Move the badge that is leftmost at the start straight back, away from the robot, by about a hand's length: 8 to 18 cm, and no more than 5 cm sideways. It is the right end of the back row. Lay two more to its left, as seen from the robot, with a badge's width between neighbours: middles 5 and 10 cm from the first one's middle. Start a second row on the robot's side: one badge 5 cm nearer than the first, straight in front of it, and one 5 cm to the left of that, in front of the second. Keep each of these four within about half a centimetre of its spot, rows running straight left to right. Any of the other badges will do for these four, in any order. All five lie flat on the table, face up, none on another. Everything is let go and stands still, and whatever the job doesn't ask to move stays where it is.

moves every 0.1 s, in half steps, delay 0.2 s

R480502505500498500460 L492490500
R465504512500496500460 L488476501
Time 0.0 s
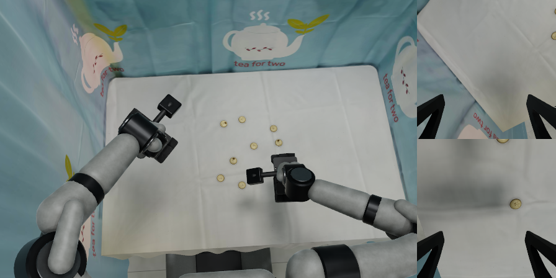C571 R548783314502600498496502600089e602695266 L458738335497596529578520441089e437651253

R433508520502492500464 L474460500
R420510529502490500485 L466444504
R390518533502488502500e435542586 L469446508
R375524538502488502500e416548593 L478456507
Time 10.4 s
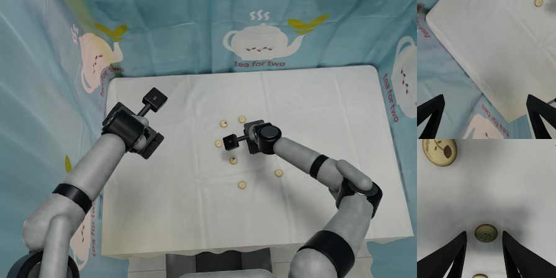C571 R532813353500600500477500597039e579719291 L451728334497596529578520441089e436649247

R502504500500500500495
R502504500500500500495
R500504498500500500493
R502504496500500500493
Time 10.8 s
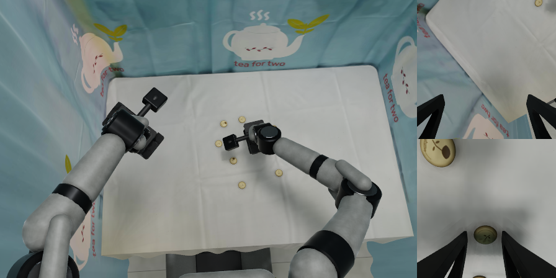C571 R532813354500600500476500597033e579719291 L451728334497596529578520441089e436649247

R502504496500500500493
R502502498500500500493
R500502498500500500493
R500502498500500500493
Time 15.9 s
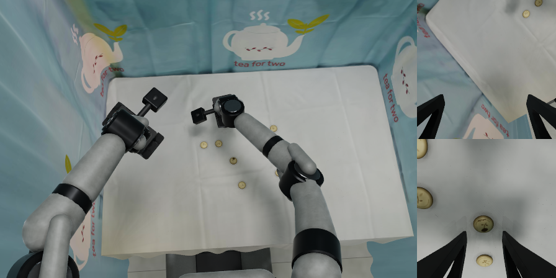C571 R507809374500600501477499597039e548722302 L451728334497596529578520441089e436649247

hold
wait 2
R498508496
R498512496
R496514496
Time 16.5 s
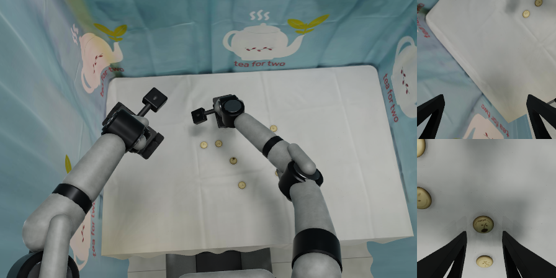C571 R507810374500600501477499597039e548723302 L451728334497596529578520441089e436649247

R498512498
R500510498
R500508500
R500508500
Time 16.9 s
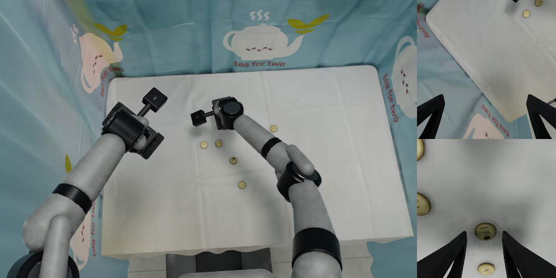C571 R507812374500600501477499597039e547724301 L451728334497596529578520441089e436649247

R498506500
R498504500
R498502500500498500495
R498502502500498500495
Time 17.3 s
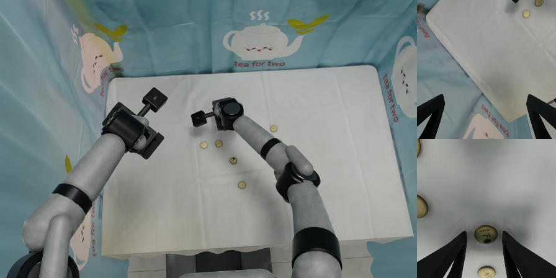C571 R507813374500600501477499597039e547724301 L451728334497596529578520441089e436649247

R500500502500500500493
R500500500500500500493
R500500500500500500493
R502502498498500500493
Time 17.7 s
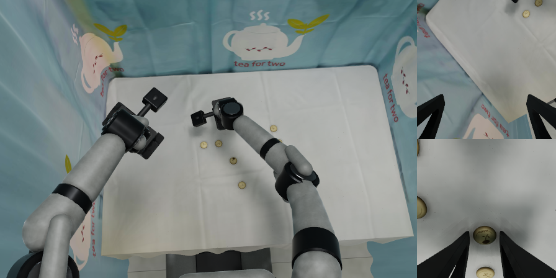C571 R507813374500600501477499597029e546724301 L451728334497596529578520441089e436649247

R502502500500500500493
R500500500500500500493
R500500500500500500493
R500502500500500500495
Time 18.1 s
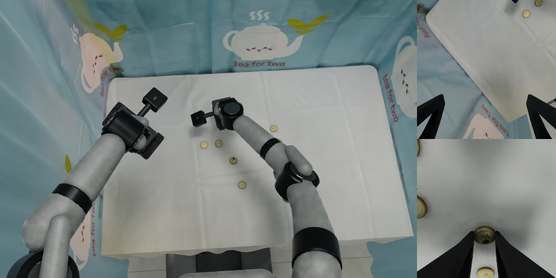C571 R507813374500600500477500597023e546724301 L451728334497596529578520441089e436649247

R498488498500500500495
R496474496500500500507
R479460487
R473450482
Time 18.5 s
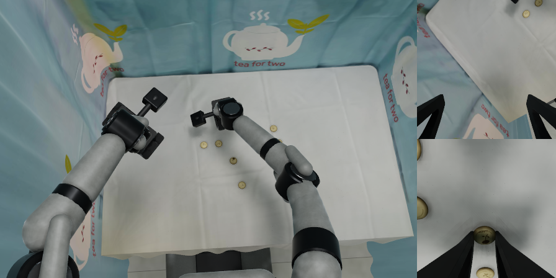C571 R505812372499600500475499597023e547724301 L451728334497596529578520441089e436649247

R446454467
R425464451
R415484443
R407496440
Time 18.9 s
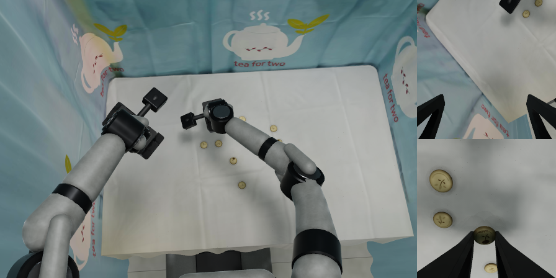C571 R496805367501600501477499597023e547722301 L451728334497596529578520441089e436649247

R413506447
R425516453
R456526469
R475528482
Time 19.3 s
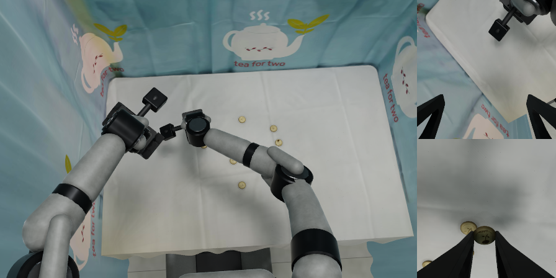C571 R480805357500600500476499597023e542723301 L451728334497596529578520441089e436649247

R492526496
R500524498
R500516500
R496510500
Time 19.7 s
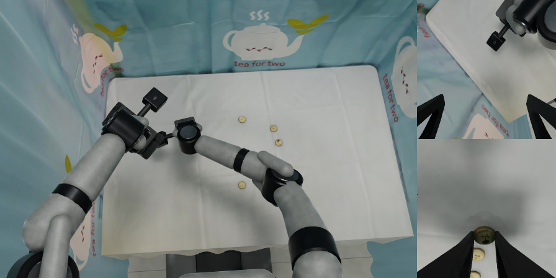C571 R478811355500600500477500597023e538726300 L451728334497596529578520441089e436649247

R496506502
R496506502
hold
hold
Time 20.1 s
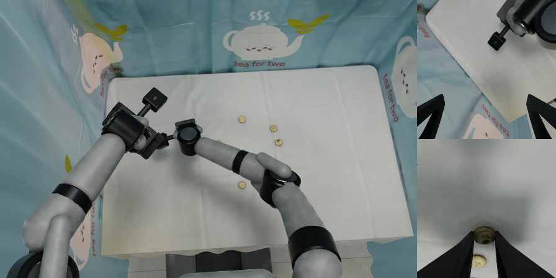C571 R477813355500600500477500597023e537727300 L451728334497596529578520441089e436649247

R498496502
hold
hold
R498498500500500500517
R498498500500500500517
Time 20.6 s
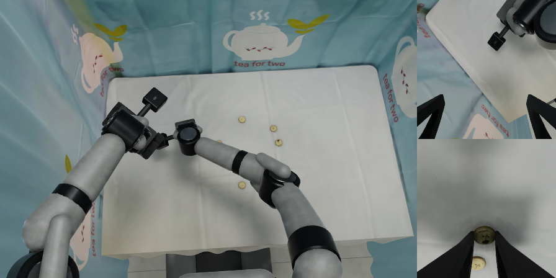C571 R477813355500600500477500597023e536728300 L451728334497596529578520441089e436649247

R504484498500500500512
R508472496
R531460488
R561460482
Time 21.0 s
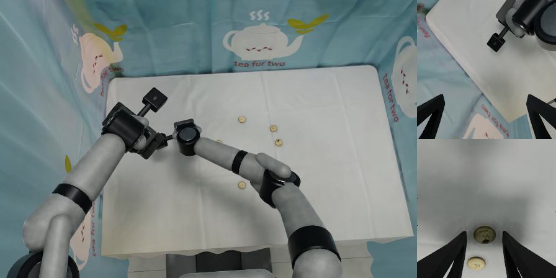C571 R475810354499600501475499597039e540726300 L451728334497596529578520441089e436649247

R598472474498504496500
R620480469498504496500
R631498462498504496500
R632508464498506496500
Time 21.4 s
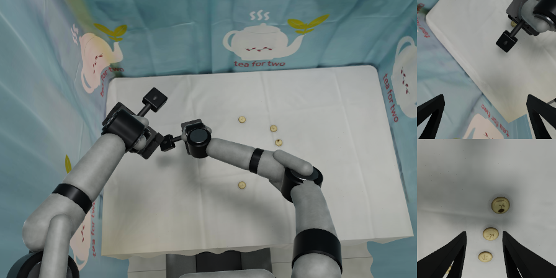C571 R488802348498600500474499596039e554722299 L451728334497596529578520441089e436649247

R614520465498506498500
R594526468
R564530476
R540538474
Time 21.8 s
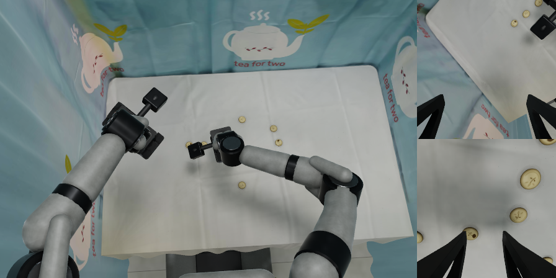C571 R509803344499600503476497597039e571719295 L451728334497596529578520441089e436649247

R519532485
R507524490
R502514492
R504508494
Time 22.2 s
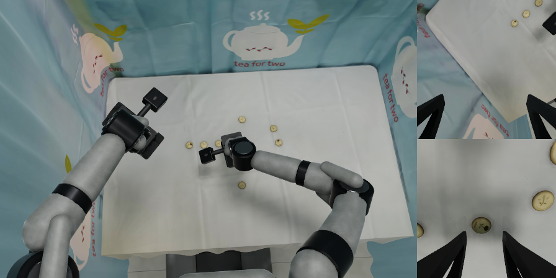C571 R514809341499600501477499597039e576720292 L451728334497596529578520441089e436649247

R504506494
R504506494
R502506494
R502504494
R504504494
R502502498
hold
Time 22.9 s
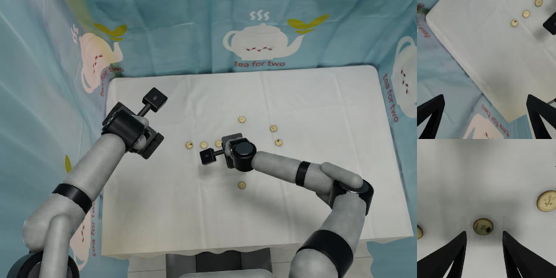C571 R514809341500600501477499597039e576721292 L451728334497596529578520441089e436649247

hold
R502508496
R502512496
R502514496
R500512500
R500510502
